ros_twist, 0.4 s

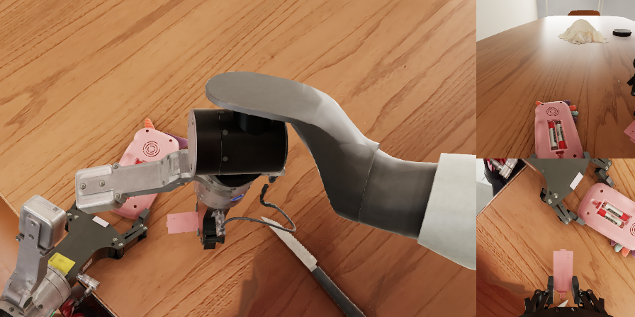R 350 122 78, 1 17 -98, 96 28 6, 23. L 362 243 19, 88 -30 -38, -33 -95 0, 63. Camera 109 32 844, 39 8 -92, 19 -98 0

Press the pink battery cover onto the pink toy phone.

right_twist: {linear: {x: 0.045, y: 0.046, z: 0.009}, angular: {x: 0.24, y: 0.20, z: -1.33}}
right_gripper: {position: 0.013}
left_twist: {linear: {x: 0.000, y: 0.000, z: 0.000}, angular: {x: 0.00, y: 0.00, z: 0.00}}
left_gripper: {position: 0.053}
